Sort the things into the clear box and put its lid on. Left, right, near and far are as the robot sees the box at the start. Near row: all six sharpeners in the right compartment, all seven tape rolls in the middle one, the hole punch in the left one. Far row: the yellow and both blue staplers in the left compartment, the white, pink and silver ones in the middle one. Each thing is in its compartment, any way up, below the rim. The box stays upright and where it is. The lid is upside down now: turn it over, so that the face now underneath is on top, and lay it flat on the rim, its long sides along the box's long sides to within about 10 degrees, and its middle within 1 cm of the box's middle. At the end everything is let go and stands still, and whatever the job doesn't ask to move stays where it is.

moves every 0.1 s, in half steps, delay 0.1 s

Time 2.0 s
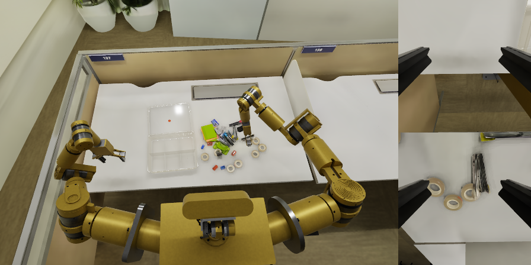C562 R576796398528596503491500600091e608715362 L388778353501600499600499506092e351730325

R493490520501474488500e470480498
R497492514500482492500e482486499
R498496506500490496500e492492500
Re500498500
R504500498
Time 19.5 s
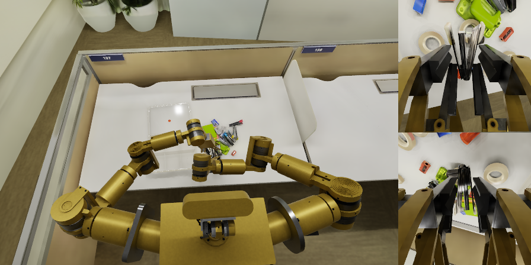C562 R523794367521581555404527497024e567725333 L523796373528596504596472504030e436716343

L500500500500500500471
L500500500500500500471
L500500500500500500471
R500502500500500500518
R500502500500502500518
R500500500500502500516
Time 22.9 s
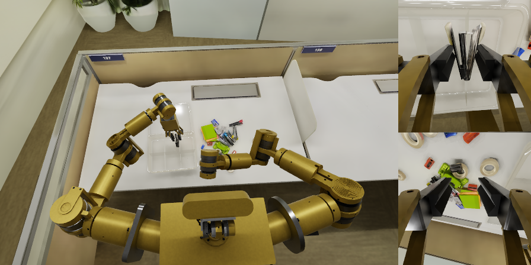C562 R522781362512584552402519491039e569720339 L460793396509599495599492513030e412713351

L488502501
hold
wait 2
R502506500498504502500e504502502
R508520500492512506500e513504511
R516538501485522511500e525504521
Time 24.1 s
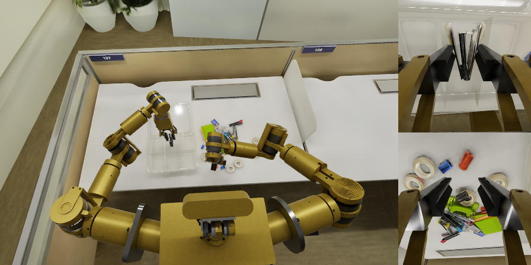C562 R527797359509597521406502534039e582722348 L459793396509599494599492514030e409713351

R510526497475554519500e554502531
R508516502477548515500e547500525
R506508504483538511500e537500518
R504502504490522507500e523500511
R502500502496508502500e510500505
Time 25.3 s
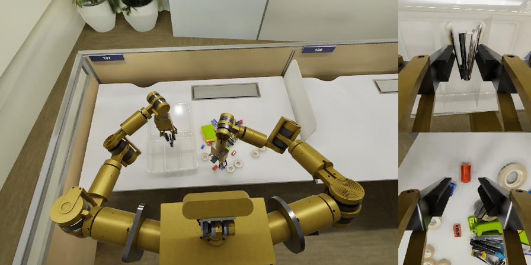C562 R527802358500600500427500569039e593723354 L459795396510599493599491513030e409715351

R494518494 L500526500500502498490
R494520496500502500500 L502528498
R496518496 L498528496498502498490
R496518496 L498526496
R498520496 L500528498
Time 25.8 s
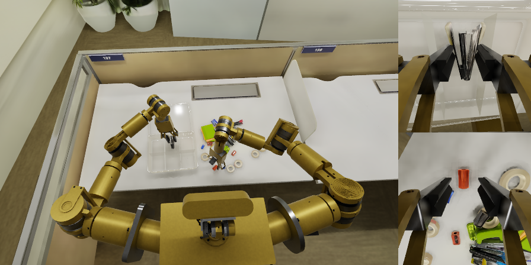C562 R526806357500600500428499570039e592725352 L460802395512599493599489511030e408718349

R500520496 L500526498500502498490
R500520498 L498526496
R500520500 L498528498
R500520498 L500528498
R502512498 L500516498
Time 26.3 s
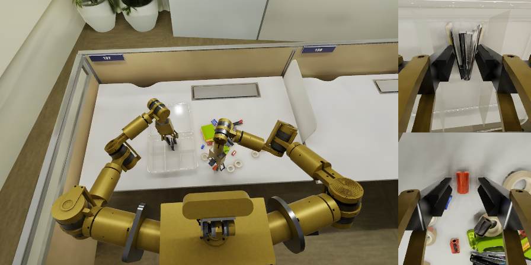C562 R525812357500600500428499570039e592727351 L460809395513599493599488510030e408721348

R502504498 L500504498
R500500500500502500461 L500500500500500500516
R500500500500500500461 L500500500500500500516
R500500500500500500473 L500500500500500500514
R500500500500500500483
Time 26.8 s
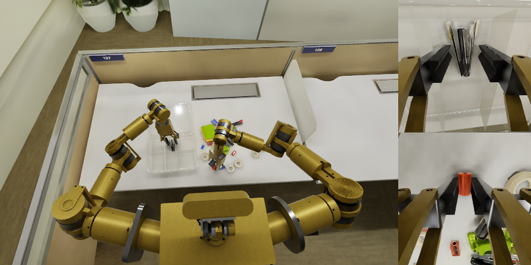C562 R525812357500600500428500570018e592727351 L460810395513599493599488511044e408721348

R500500500500500500483
R500500500500502500483
hold
R500480500 L500470500
R500462500 L498440500
R498454502 L500428502
R498452502 L502426504
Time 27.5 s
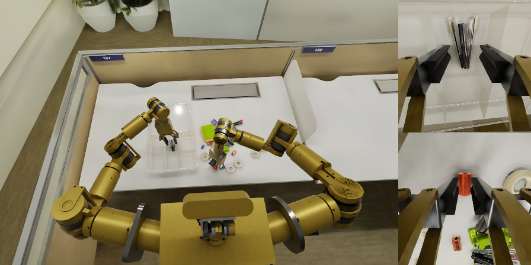C562 R526807357500600500429500570018e591725352 L459801394512599491599489510044e408718349

R498452504 L502428506
R498454504 L502428506
R498452502 L502426504502500500507
R498448502 L502426504502500500507
R498470502 L502458504500500498505
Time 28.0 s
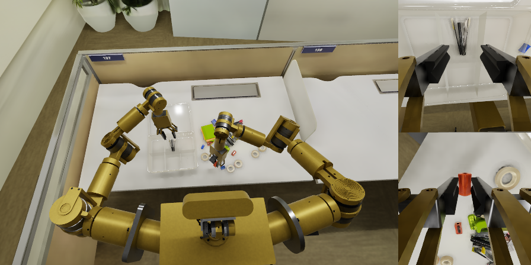C562 R526794357500600500429500570018e590719354 L459783394512599492599489510050e407710352

R496492504 L502486504
L500496502
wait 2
L496500500e496502500
L484502497e480508499
L464504494502502500500e458518498
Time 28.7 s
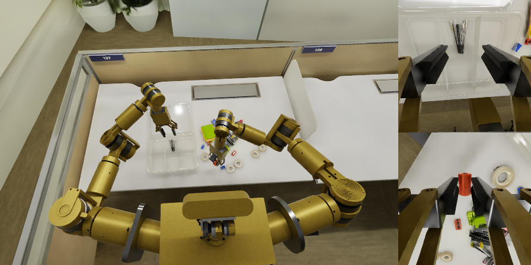C562 R526793357500600501428500570018e589718355 L458780395513599493599488510050e404708352

L444506493504502500500e438528494
L426508490504500498500e420532489
L411508483506500500500e409534483
L395506478508500502500e401534474
L387504474510500503500e398532466
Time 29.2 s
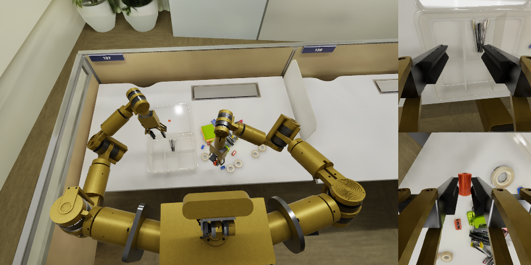C562 R526793357500600501428500570018e589718355 L439781391513599497599488507050e386714349

L382502469510500505500e396528458
L378500463512500509500e401522452
L382498461513500511500e407516449
L388496460511500511500e415510447
L402492460509500511500e427504452
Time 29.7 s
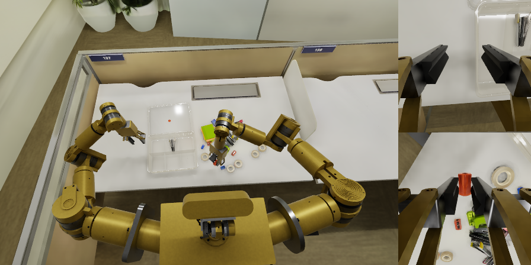C562 R526793357500600501428500570018e589718355 L409780381506599508600494505050e362720338

L418492463509500511500e440502457
L439494473508500508500e458500466
L465496484504500504500e475500481
L484500493e490500491
L496500498
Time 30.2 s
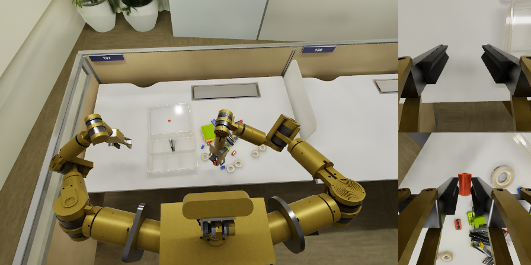C562 R526793357500600501428500570018e589718354 L396779376500599513600499504050e351721330

hold
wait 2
R488500501500502504490e500500500
R449504509499510512490e492498498
R407508521499520520490e480496493
R378506529498528528490e473494488
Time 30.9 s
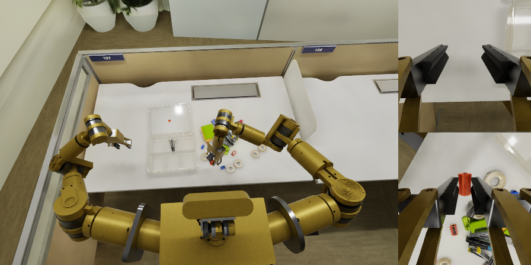C562 R515794359491600500435494575018e587717354 L396779375500599513600499504050e351721330

R368502539498532530490e471492486
R371500545498532530490e469490484
R385496544498528528490e471492486
R418496537499522520490e477492489
R453498521499514512490e484494491
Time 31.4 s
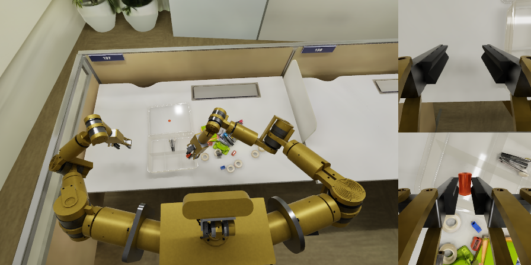C562 R483794371466594505461481590018e581716351 L396779375500599513600499504050e351721330

R482500507500506504490e494498496
hold
hold
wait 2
R502512500
R502524500
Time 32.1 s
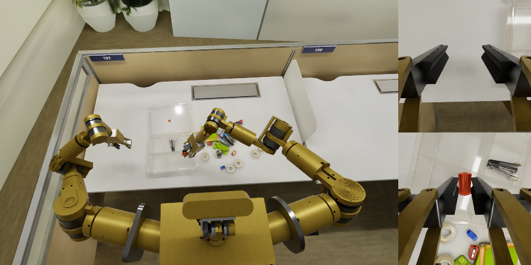C562 R480794372464593506464480591018e580716350 L396779375500599513600499504050e351721330

R502524500
R502526498
R502528498
R502526498
R500526500
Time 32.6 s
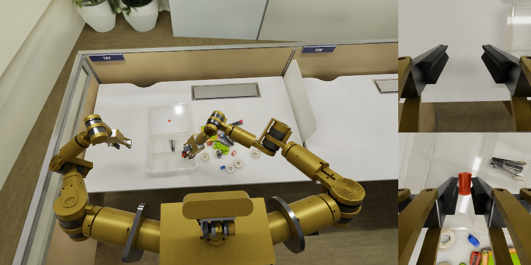C562 R480800372464593506465480592018e580718349 L396779375500599513600499504050e351721330

R500530498
R502528498
R502526498
R500528498
R500526496
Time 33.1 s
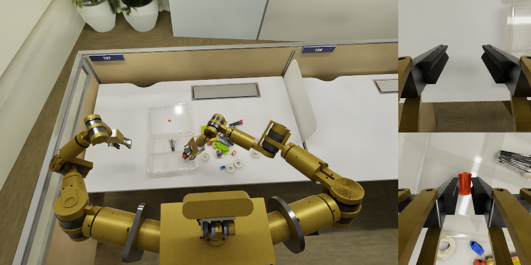C562 R480807373464593506465480592018e580721347 L396779375500599514600499504050e351721330

R500514496500498498514
R500504498500498498508
R500500500500500500506
hold
hold
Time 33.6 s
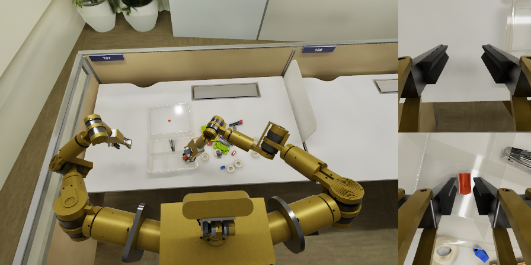C562 R480809372464593506464481591025e579721347 L396779375500599514600499504050e351721330

hold
R500476500
R500452500
R498442504
R498444504
R498442504500500500517
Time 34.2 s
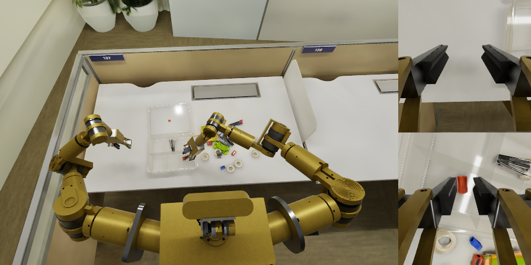C562 R480799371465593506464480591025e579718348 L396779375500599514600499504050e351721330

R500442504500500500517
R498466504502500502512
R498490502
hold
hold
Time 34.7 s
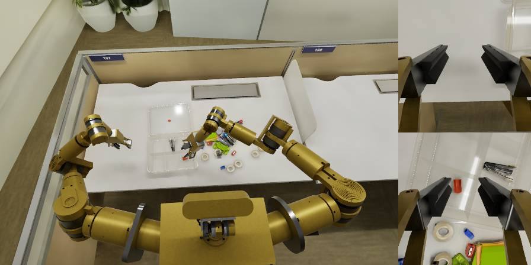C562 R480791372464593507464479591040e580714351 L396779375500599514600499504050e351721330

R524504505498502496500e508500504
R585516517497504484500e529502518
R653524527494508472500e554502531
R697524531492512463500e572502538
R711516530494512462500e578500536
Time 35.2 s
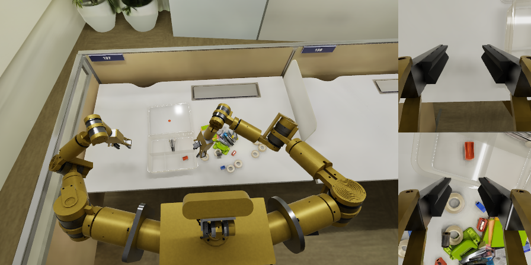C562 R509796375483599503466492594040e588715355 L396779375500599514600499504050e351721330

R685506522494510468500e570500530
R619500515497508480500e547500517
R548500507500504492500e520500507
R510500503
hold
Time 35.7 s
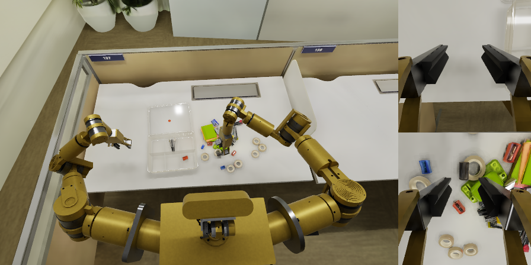C562 R536797378500600501470500595040e599715359 L396779375500599514600499504050e351721330

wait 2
R494510498
R488520493
R489522489
R492524494
R494526496
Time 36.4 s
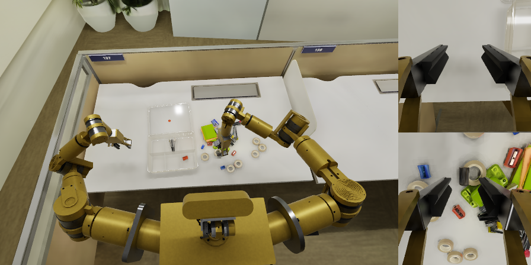C562 R534800377500600501470499595040e598716359 L396779375500599514600499504050e351721330

R494524494
R496526496
R498528498
R502526498
R500514496
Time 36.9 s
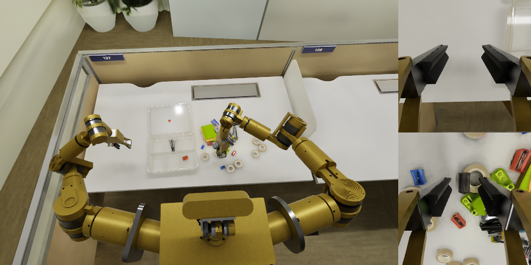C562 R533806377500600501471499596040e597719357 L396779375500599514600499504050e351721330

R500504498
R500500500498500500460
R500500500498500500460
R500500500500500500472
R500500500500500500483
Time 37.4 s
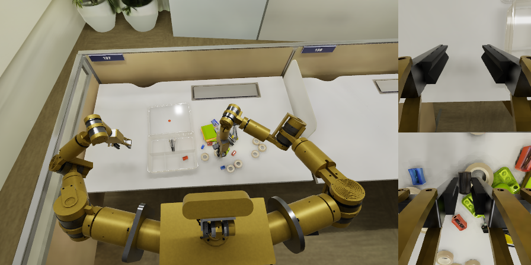C562 R533808376500600500470500595018e597719357 L396779375500599514600499504050e351721330

R500500500500500500483
R500500500500500500483
R500466500
R500432500
R496418506
R498418506
R498452506
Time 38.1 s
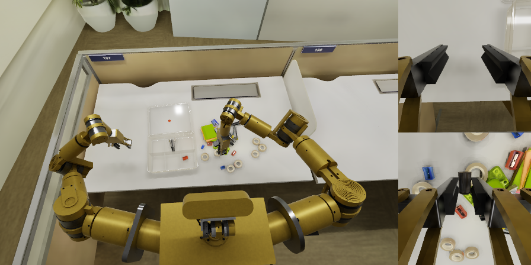C562 R533793376501600500470500595018e596714359 L396779375500599514600499504050e351721330

R498486506
hold
hold
R472504496504496502490e484502493
R400514488511480511490e445502475
R326518468521464517490e406502455
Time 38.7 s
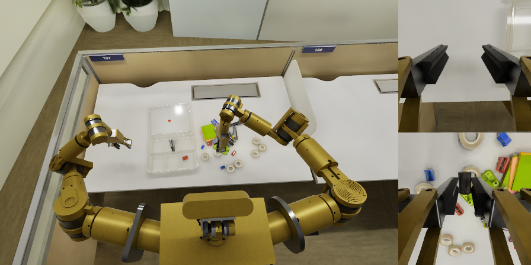C562 R524792377496600504465494593018e590711357 L396779375500599514600499504050e351721330

R291510444527456520490e389500436
R302496431525456519490e400498434
R367492440515470515490e435498452
R448496467504488506490e475500479
R490500493
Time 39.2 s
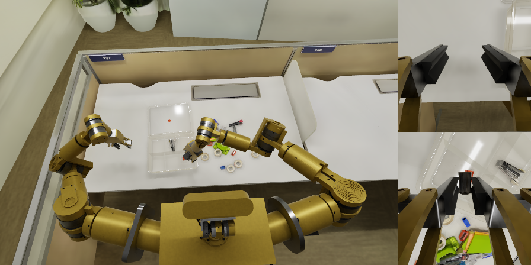C562 R484792365478596518442472576018e572711346 L396779375500599514600499504050e351721330

hold
hold
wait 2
R504512498
R506522494
R506522494
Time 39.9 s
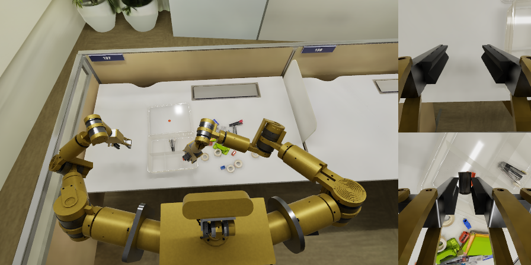C562 R485795365479596518442473577018e572713345 L396779375500599514600499504050e351721330

R504524498
R502528500
R502526498502500498490
R502526498
R500528500
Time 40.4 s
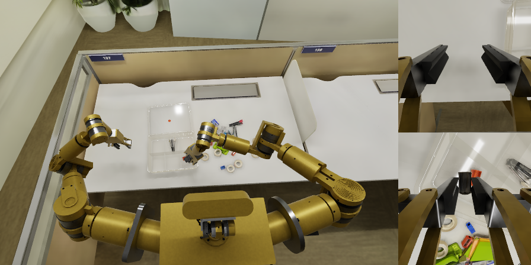C562 R486801365479596519442472576018e573716344 L396779375500599514600499504050e351721330

R500526498
R500526498
R500528498
R502526498
R502514498500500500514
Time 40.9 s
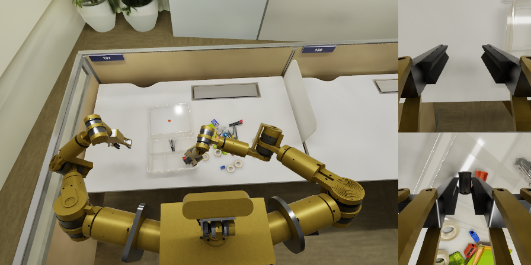C562 R486808365479596519442472577018e573719343 L396779375500599514600499504050e351721330

R500504498500500500510
R500500500500500500508
hold
hold
hold
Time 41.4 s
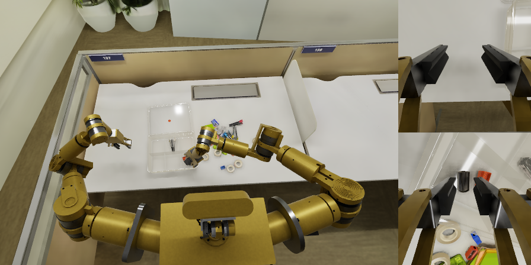C562 R486808365479596519442472576026e573718343 L396779375500599514600499504050e351721330

R500474500
R500448500
R498436504
R498436504
R498436504500500500507
R498436504500500500507
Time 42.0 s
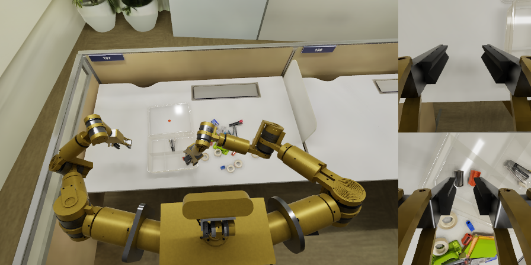C562 R486794364480596519442473576028e572713345 L396779375500599514600499504050e351721330

R498462504500500502505
R498488502
hold
hold
R522512499498506494500e498500498
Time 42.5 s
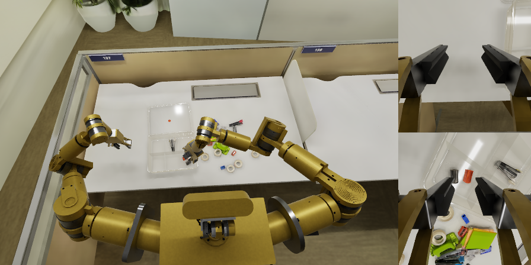C562 R486789365479596519441472576031e572710346 L396779375500599514600499504050e351721330

R581536493493522478500e498504498
R645554484488540461500e498508496
R684552474489552451500e502512496
R688534467493552450500e500512496
R658514467496544456500e500512496
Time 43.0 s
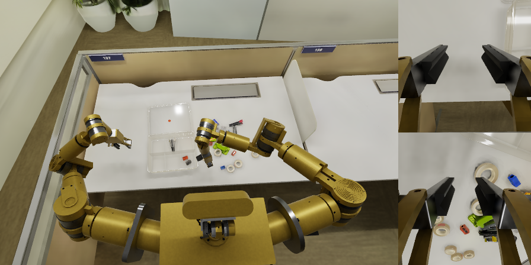C562 R524799360520597511470496595031e572711345 L396779375500599514600499504050e351721330

R597502479498526472500e500506496
R535500490499508490500e500502498
R506500498
hold
hold
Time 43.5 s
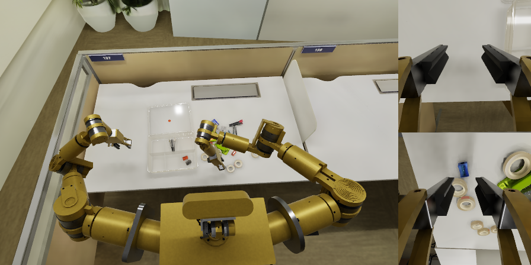C562 R537800357533594507481499598031e573713345 L396779375500599514600499504050e351721330

hold
R502512500500492500508
R504524498500484500508
R506524496500486500505
R504524498500486500500
R504526500500482498500
R504524498500484498500
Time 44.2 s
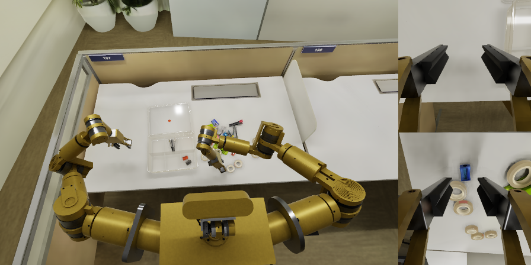C562 R538806357532594512467500594037e574717345 L396779375500599514600499504050e351721330

R502524498500492500500
R500526500
R502524500
R500512498
hold
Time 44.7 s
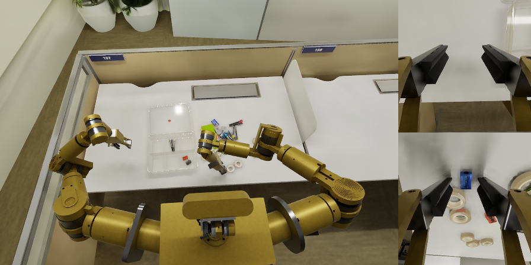C562 R538811357532594513464499593037e575720344 L396779375500599514600499504050e351721330

R500500498500498500462
R500500498500498500462
R500500500500500500475
R500500500500500500484
R500500500500500500484
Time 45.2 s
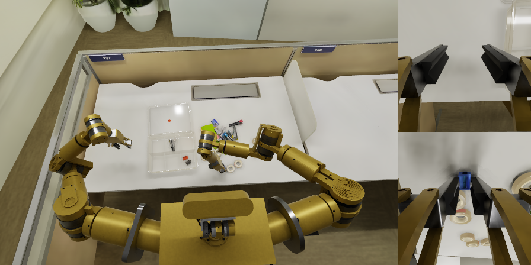C562 R538811357532594513463499593017e575719344 L396779375500599514600499504050e351721330

R500500500500500500484
R500470500
R500442500
R498432504
R498432504
R498460506
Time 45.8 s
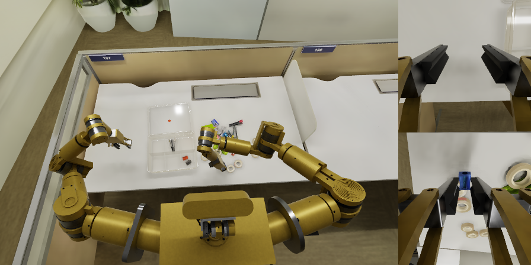C562 R538799356532594513462500593017e575715346 L396779375500599514600499504050e351721330

R498490506
hold
hold
R478502505500500506490e500498500
R419504519501498524490e496492500
R358500540504496542490e494486502
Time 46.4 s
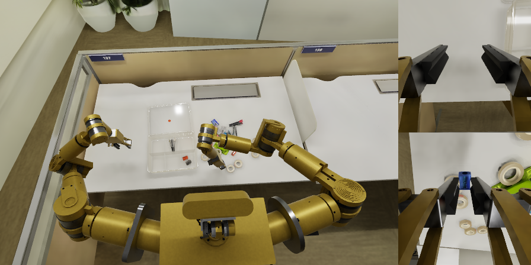C562 R530798358524596514462496593017e574712347 L396779375500599514600499504050e351721330

R321484556505496552490e490480499
R318464562507496552490e488478497
R349456558508498542490e488480497
R408466537505500526490e492486498
R467484512501500510490e498496500
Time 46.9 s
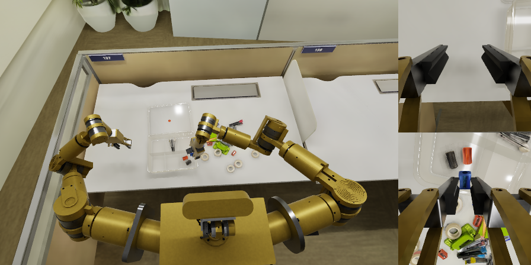C562 R489791372482597519465476591017e572709346 L396779375500599514600499504050e351721330

R496498504
R500500500
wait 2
R500512500
R498524500
R500526498
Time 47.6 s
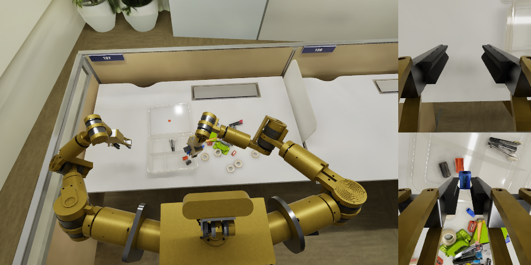C562 R488792373481596519465475590017e572709346 L396779375500599514600499504050e351721330

R502526498
R502528498
R502528498
R502528500
R502528502
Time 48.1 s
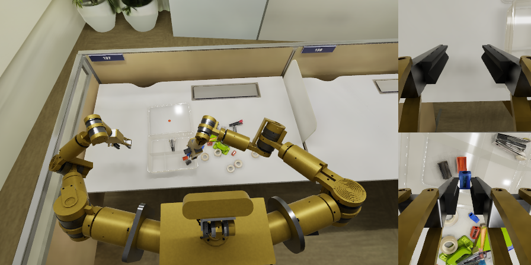C562 R488798373481596519465475590017e572712345 L396779375500599514600499504050e351721330

R504526502
R504526502
R504528504
R504526502
R504514500498502500514
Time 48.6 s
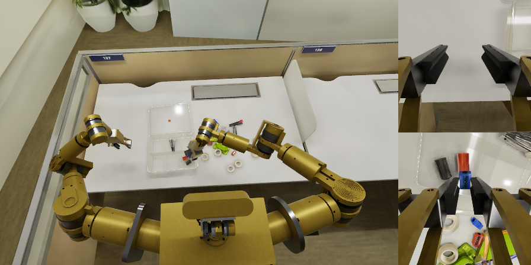C562 R488805373481596519465475590017e573715345 L396779375500599514600499504050e351721330

R502504500498502500508
R500500500500500500506
hold
hold
hold
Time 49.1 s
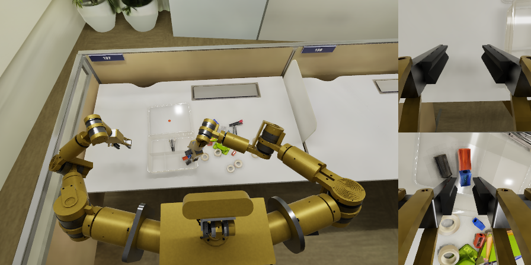C562 R489806374482596519466476591023e573715345 L396779375500599514600499504050e351721330

R500474500
R500448500
R498438504502500500513
R498438504502500500513
R498464504500500502509
R498488504
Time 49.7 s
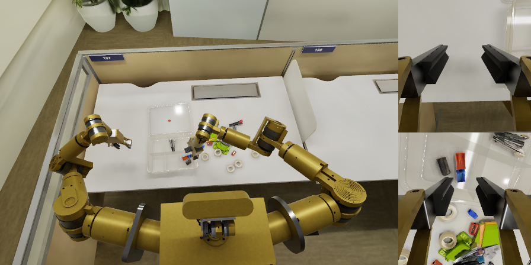C562 R489793374481596519465475590034e573711347 L396779375500599514600499504050e351721330

hold
hold
R516502507502496496500e508502504
R559510519503486490500e533512522
R612516532501476482500e568522542
R664524543499468474500e597528552
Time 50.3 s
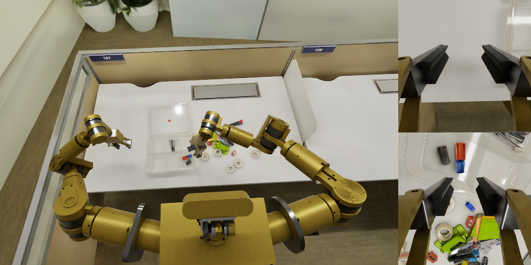C562 R501794377486597518454477586034e581712351 L396779375500599514600499504050e351721330

R698526539500462470500e619530551
R711524528498462470500e628528543
R707522518496466470500e622520533
R670514506495474474500e599514520
R608508502499484484500e562508509
